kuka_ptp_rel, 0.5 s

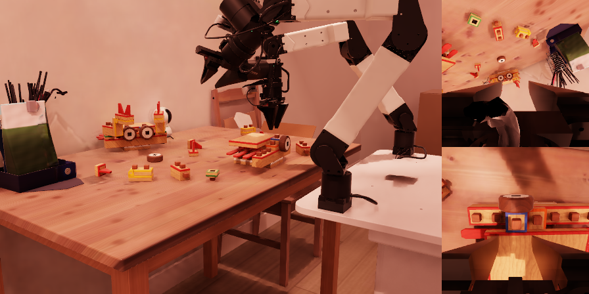R joints 38 126 116 -81 -2 33, 332 -42 119, -7 2 -100, -8 100 2, 41. L joints 13 58 59 -42 17 36, 310 319 272, 76 -12 -64, 38 88 29, 40. Camera -296 1139 334, 56 -80 -21, -82 -58 0

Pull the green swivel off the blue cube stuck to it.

R: PTP_REL {A1 -7.07, A2 1.69, A3 6.68, A4 -1.27, A5 0.61, A6 -10.15}
R: GRIP(53.3)
L: GRIP(40.3)
